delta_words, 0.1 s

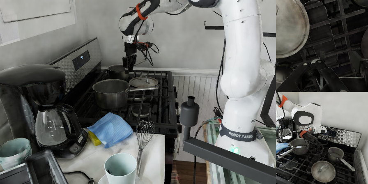R -53 384 1126, -9 100 -4, -39 -7 -92, 51. Camera 543, 0 42 91, 100 0 0

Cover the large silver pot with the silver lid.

R right 50 down 19 away 79 cw 13 tipright 4 open 1
